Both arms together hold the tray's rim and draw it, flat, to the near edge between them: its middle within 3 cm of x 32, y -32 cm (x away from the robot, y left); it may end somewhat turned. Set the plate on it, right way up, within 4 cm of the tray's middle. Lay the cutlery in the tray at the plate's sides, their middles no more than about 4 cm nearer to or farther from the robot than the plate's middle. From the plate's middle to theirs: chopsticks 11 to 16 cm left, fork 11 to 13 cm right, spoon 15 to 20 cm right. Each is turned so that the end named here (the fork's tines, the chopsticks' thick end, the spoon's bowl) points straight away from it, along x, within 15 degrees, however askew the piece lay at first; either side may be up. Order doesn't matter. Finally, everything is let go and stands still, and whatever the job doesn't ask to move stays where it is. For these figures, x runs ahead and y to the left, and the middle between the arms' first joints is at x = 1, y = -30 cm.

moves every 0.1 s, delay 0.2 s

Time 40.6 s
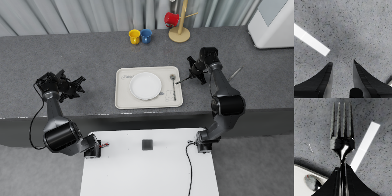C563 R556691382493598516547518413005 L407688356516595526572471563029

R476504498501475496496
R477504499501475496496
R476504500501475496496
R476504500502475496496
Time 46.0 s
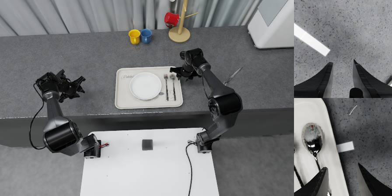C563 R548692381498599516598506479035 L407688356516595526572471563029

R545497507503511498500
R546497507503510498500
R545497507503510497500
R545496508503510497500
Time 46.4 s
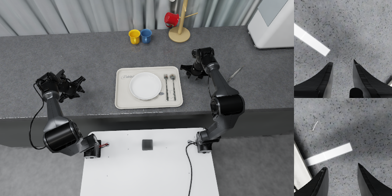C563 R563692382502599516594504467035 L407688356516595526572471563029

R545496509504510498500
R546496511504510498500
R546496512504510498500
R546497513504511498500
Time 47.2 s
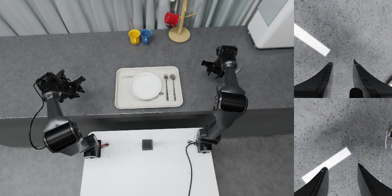C563 R591690384509598517584502445035 L407688356516595526572471563029

R546496513505510499500
R532496511505507499500
R529496511505506499500
R527496510505506499500
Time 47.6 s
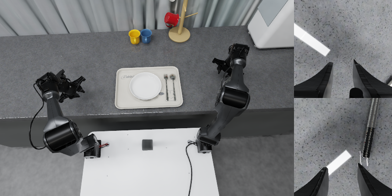C563 R605691386512598517577502437035 L407688356516595526572471563029

R528496510505506499500
R522496509505505499500
R519495509505504499500
R517495509505504499500
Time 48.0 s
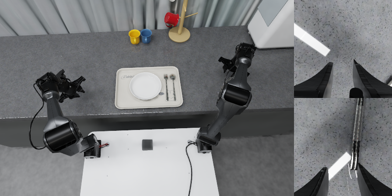C563 R612691387513598517574502432035 L407688356516595526572471563029

R517495509505504499500
R516495509504503499500
R514494509504503499500
R513494508504503499500
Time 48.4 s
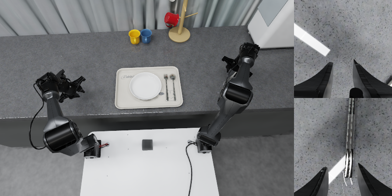C563 R616691388513597518571503430035 L407688356516595526572471563029

R513494506504503500500
R512495505504503500500
R509495505504502500500
R506495505503502499500
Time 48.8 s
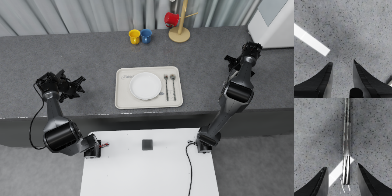C563 R619691389514597518570504428035 L407688356516595526572471563029

R504494505503501499500
R504494505504501499500
R504494505504501499500
R504494505503501499500
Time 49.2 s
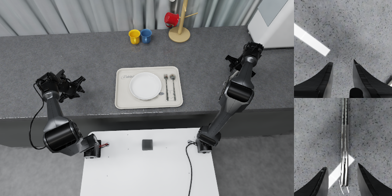C563 R620691389514597519569504428035 L407688356516595526572471563029

R503495505503501499500
R503496504503501499500
R502498503
R501499502
hold
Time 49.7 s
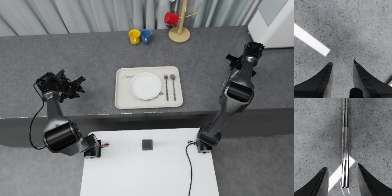C563 R620690390514597520569505428035 L407688356516595526572471563029

hold
hold
hold
R500512499497500502500
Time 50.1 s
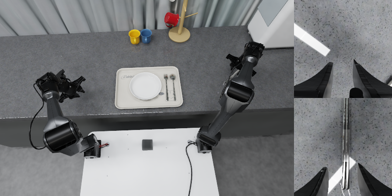C563 R620690391515597521569505428035 L407688356516595526572471563029

R501525499494500504500
R501536499491500506500
R501541498489500507500
R501534497491499505500
R500525497494499503500
R500516497496499502500
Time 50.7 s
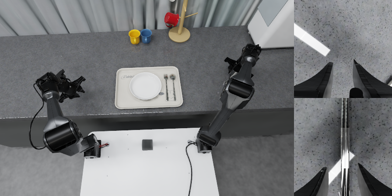C563 R621701391509599512568503427035 L407688356516595526572471563029

R500512497497500502500
R499509496497499502500
R499507496497499501500
R498505496498499501465
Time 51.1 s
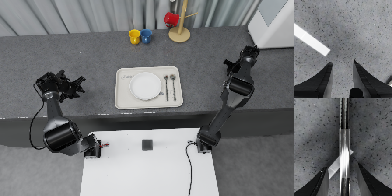C563 R621705391508599510568502427035 L407688356516595526572471563029

R498505496498499501465
R498505496497499501481
R498505495497499501490
R498504496498499501490
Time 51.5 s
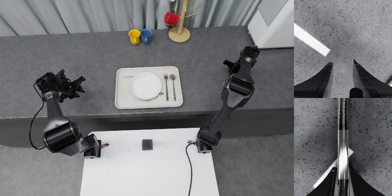C563 R622705391508599510568502427012 L407688356516595526572471563029

R498504496498499501490
R498495496501499499490
R498487496504499497490
R499476498507500496490
R500466501510500494490
R502468504506477490490
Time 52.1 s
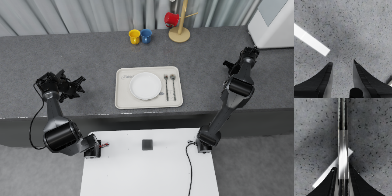C563 R620705389508599510569502427012 L407688356516595526572471563029

R503476504501455487490
R504485504496438485490
R504489504494433484490
R504488504493431483490
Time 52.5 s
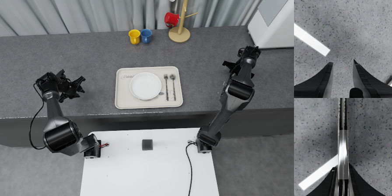C563 R620699389510598515591497460012 L407688356516595526572471563029

R505488504494431483490
R504488504494431483490
R503488505494431483490
R503488505497454488490
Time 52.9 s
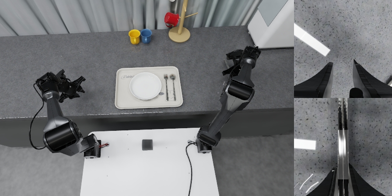C563 R620699389510598515591484538012 L407688356516595526572471563029

R502488505500476493490
R501488505503493496490
R501489506504498498490
R501488506504500498490
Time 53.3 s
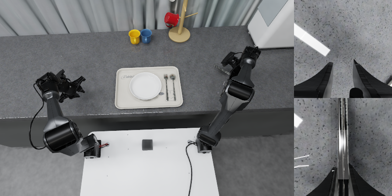C563 R621699389511598515567482572012 L407688356516595526572471563029

R501488505504500498490
R501490505504500498490
R501492505503500499490
R501495504
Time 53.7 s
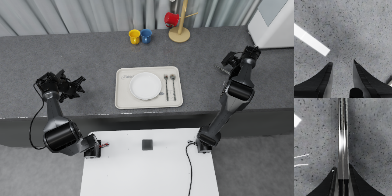C563 R621698389512598517567480572012 L407688356516595526572471563029

R500498502
hold
hold
hold
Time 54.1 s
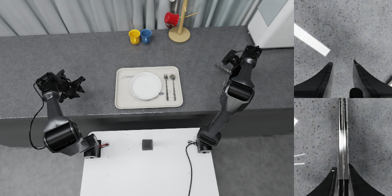C563 R622696390513597518566478571012 L407688356516595526572471563029

R486495499500495499490
R472488498499489499490
R473489497499489499490
R469488496499489499490
R466489493498489500490
R462489493498489500490
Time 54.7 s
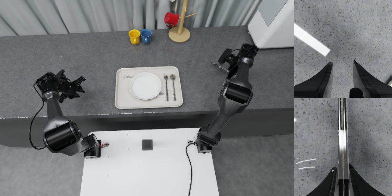C563 R613691391513597522558475578012 L407688356516595526572471563029

R459492493498488500490
R457496493497488500490
R458499493497488500490
R458502493497487499490
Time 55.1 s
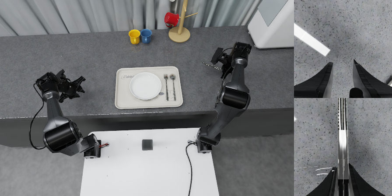C563 R600686389510597524547474585012 L407688356516595526572471563029

R459505493497486498490
R470506494497489498490
R471507495498488498490
R468507496498485497490
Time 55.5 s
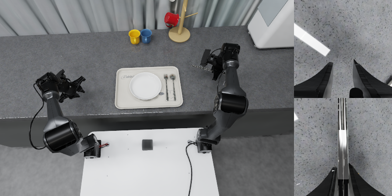C563 R585685387507597525533474591012 L407688356516595526572471563029

R463507497498483497490
R461506498499482497490
R461506498499482497490
R461507498499482497490
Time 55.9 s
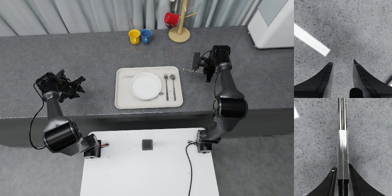C563 R572685386503597526516474595012 L407688356516595526572471563029

R461507498499482496490
R461507498500482496490
R461507498500482496490
R461507498500482497490
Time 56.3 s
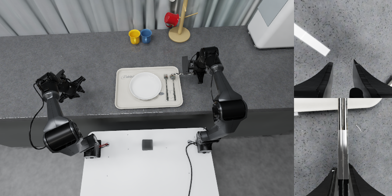C563 R558685384500596527495473596012 L407688356516595526572471563029

R461507499500481497490
R461507499500481496490
R460507500500482496490
R459506502501482496490
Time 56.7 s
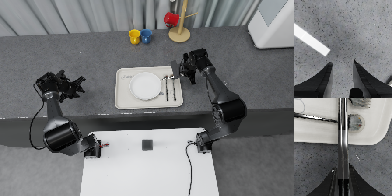C563 R544685382495596528475471592012 L407688356516595526572471563029

R459507503501482497490
R459508503501482497490
R458508503501481496490
R457508503501481496490
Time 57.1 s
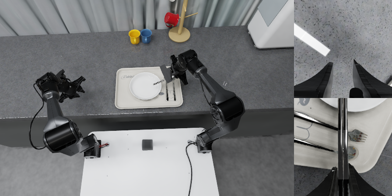C563 R530684380490595529456470585012 L407688356516595526572471563029

R458508503502482496490
R458507502502482497490
R458507502502482497490
R457506502502481497490
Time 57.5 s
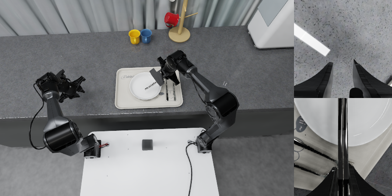C563 R516685379486595528439469573012 L407688356516595526572471563029

R456506502502481497490
R456506501502481497490
R456506499502482498490
R457505498502482498490
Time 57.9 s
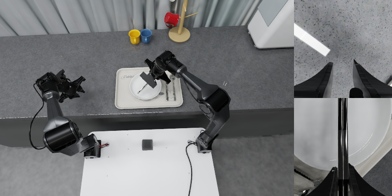C563 R501685379481594527425468557012 L407688356516595526572471563029

R457505497502482498490
R457504497502481498490
R457504497502481498490
R457503496502482498490
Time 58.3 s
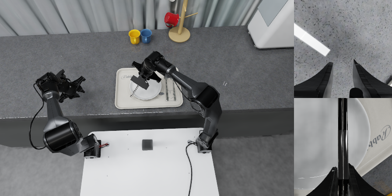C563 R487685378476594526414467539012 L407688356516595526572471563029

R457502496502482498490
R458501495502482499490
R462505496503481499490
R466509496503481499490
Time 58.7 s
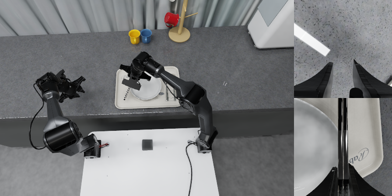C563 R472686378472593523408468520012 L407688356516595526572471563029

R474518497501487498490
R482522498500493498490
R489519499499497498490
R493514500
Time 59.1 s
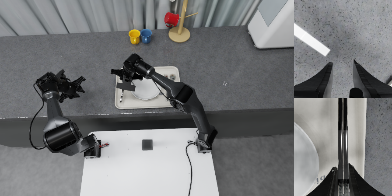C563 R463693376471594519405470505012 L407688356516595526572471563029

R495510501500499500490
R496511501
R498513500
R498515500499499499490
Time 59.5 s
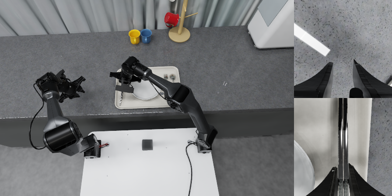C563 R461696376472594518405470504012 L407688356516595526572471563029

R499514500
R500514500499499497490
R500515499498499496490
R500516499498499496490
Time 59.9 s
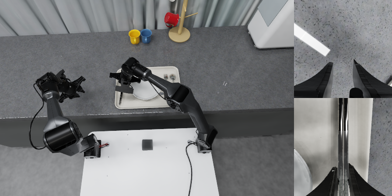C563 R461698377471594517405470505012 L407688356516595526572471563029

R501514499498499496490
R502510498498499497490
R503508497499499497490
R503507497499499497490
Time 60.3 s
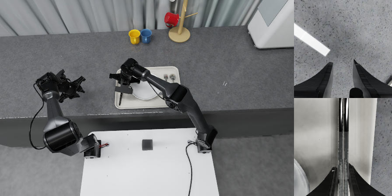C563 R460701377472595516404471505012 L407688356516595526572471563029

R503507497499499497490
R503507497
R503506497
R503506497
R503506498
R502504498
hold
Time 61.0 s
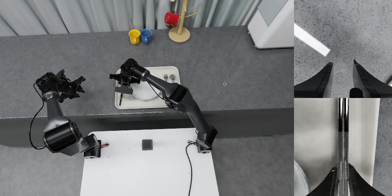C563 R460702376474595515404473505012 L407688356516595526572471563029

hold
hold
hold
hold
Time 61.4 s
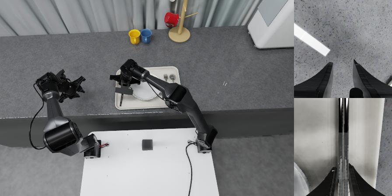C563 R461702376475596515404474505012 L407688356516595526572471563029

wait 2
R500499501500500500514
R500499501500500500511
R500498501500500501507
R499496502
R499496502
R499496501
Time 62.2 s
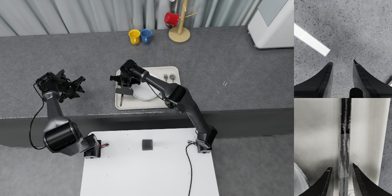C563 R461703376476596515403475503022 L407688356516595526572471563029

R501487499501501503500
R503478497502501504500
R506468495503501505500
R507459495504501507500
R510456495504501507500
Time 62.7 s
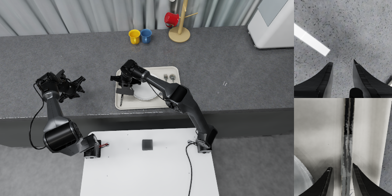C563 R463700375475596515403475503022 L407688356516595526572471563029

R511457494504501506500
R513460494503501506518
R514462493503501505518
R510474496502501504509
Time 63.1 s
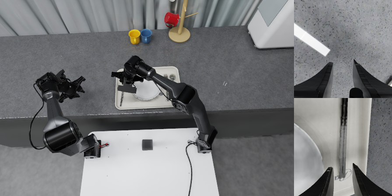C563 R466687373470593519405469502031 L407688356516595526572471563029

R505485499501501503500
R501494502
R500497503
R500497502
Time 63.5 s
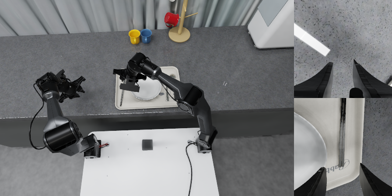C563 R468682371468592521406467502040 L407688356516595526572471563029

R500497503
R499497502
R499497502
R499497501
R499497501
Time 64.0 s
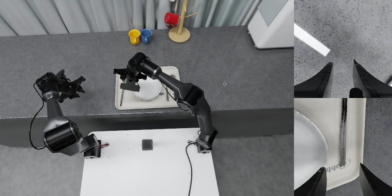C563 R469681372468592521406467502040 L407688356516595526572471563029

R498497501
R498497500
R499498500
hold
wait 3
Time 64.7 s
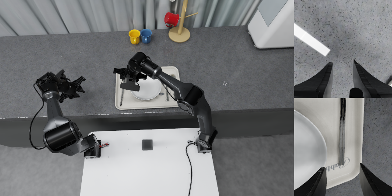C563 R469681372467592521406466502040 L407688356516595526572471563029

hold
hold
hold
hold
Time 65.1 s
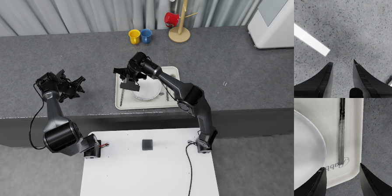C563 R468681372467592521406466502040 L407688356516595526572471563029

hold
hold
hold
hold
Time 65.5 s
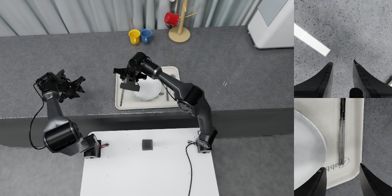C563 R469681372467592521406466502040 L407688356516595526572471563029

hold
hold
hold
hold
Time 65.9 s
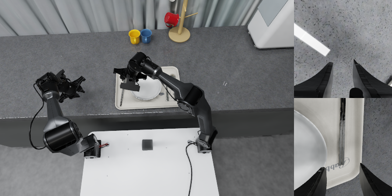C563 R469681372467592521406466502040 L407688356516595526572471563029

done
